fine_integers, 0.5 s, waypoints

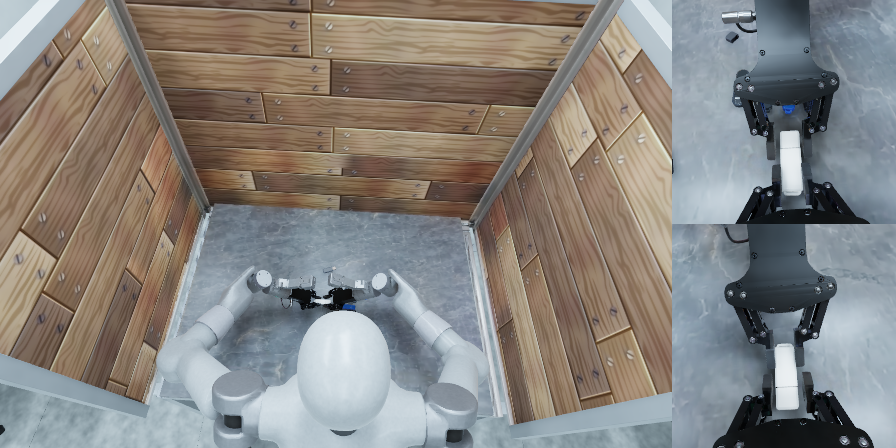R 425 60 46, -2 78 -63, 100 2 0, 27. L 423 98 46, 4 -77 -63, -100 -5 -1, 19. Camera -88 34 1356, 55 1 -84, 5 -100 3
42513,6019,4646,-16693,-17069,-7902,2685,42315,9818,4618,17372,-16674,8335,1875

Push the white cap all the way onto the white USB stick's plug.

42482,4528,5091,-16711,-17060,-7978,3610,42348,9928,4535,17377,-16672,8328,0
